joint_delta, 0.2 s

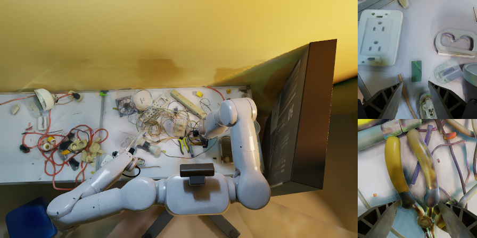R joints -162 95 104 -104 104 13 1, 298 -93 16, -1 0 -100, 100 -10 -1, 51. L joints -2 14 49 -135 -135 -17 62, 179 360 68, 13 22 -97, 87 -50 0, 35. Camera 7 51 1341, 31 0 -95, -3 -100 -2

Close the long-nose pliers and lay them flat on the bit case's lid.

R500500500500500500500460 L500500500500500500500501
